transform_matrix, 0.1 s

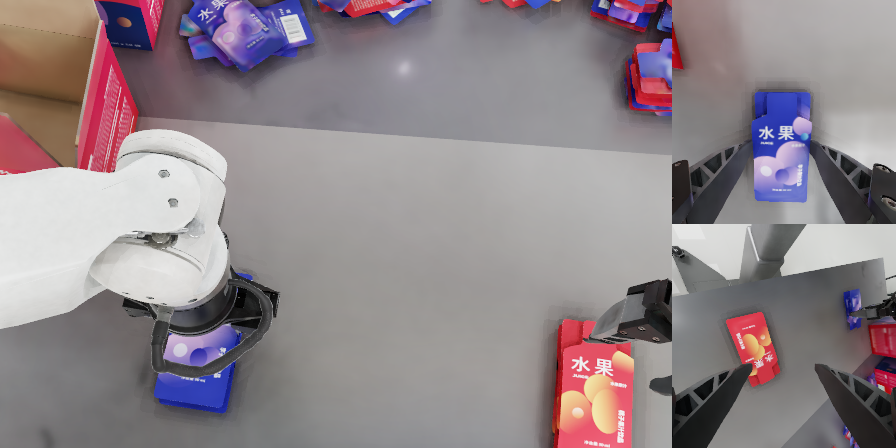R 283 -201 127, 3 47 -88, 33 83 46, 76. L 306 173 30, 1 0 -100, -8 -100 0, 65. Camera 98 28 787, 39 3 -92, 9 -100 0
right matrix: -0.944 0.330 0.032 0.283 0.305 0.826 0.474 -0.201 0.130 0.457 -0.880 0.127; gripper: 0.076
left matrix: 0.997 -0.076 0.006 0.306 -0.076 -0.997 0.002 0.173 0.006 -0.002 -1.000 0.030; gripper: 0.065

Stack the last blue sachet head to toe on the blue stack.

right matrix: -0.944 0.329 0.033 0.283 0.305 0.826 0.474 -0.201 0.129 0.458 -0.880 0.127
left matrix: 0.997 -0.078 -0.004 0.305 -0.078 -0.997 0.000 0.173 -0.004 0.000 -1.000 0.028; gripper: 0.077
